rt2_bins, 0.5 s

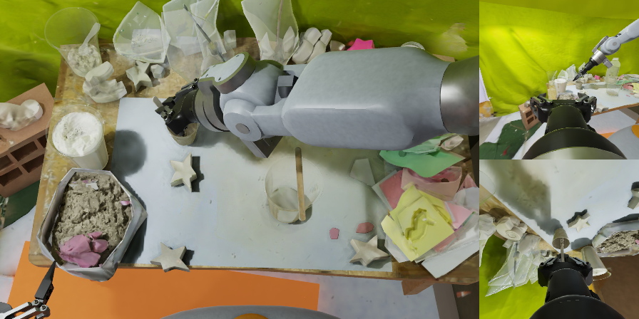R 558 139 71, 37 53 -77, -82 58 0, 9. L 304 320 135, 93 -26 -25, -27 -96 0, 102. Camera 101 16 961, 38 -1 -93, -2 -100 0

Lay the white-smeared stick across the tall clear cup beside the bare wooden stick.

0 146 143 174 118 144 111 255 128 128 128 128 128 128 0
